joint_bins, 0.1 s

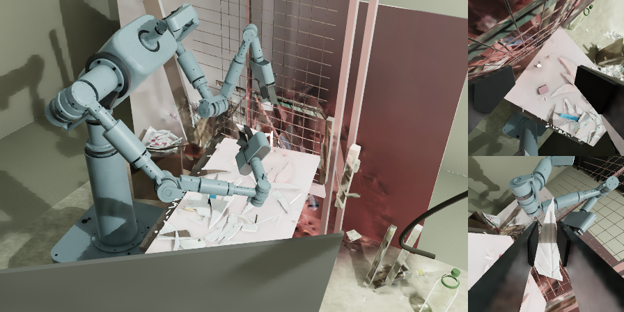R joints -6 95 52 -39 116 95 -160, 393 113 265, -52 84 14, 55 21 81, 25. L joints 2 109 -89 -119 27 143 -28, 410 395 275, 29 0 -96, 62 -76 19, 88. Camera 922 -1475 1290, -28 78 -56, 94 34 0

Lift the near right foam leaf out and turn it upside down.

124 127 135 129 134 129 127 60 128 128 128 128 128 128 128 254
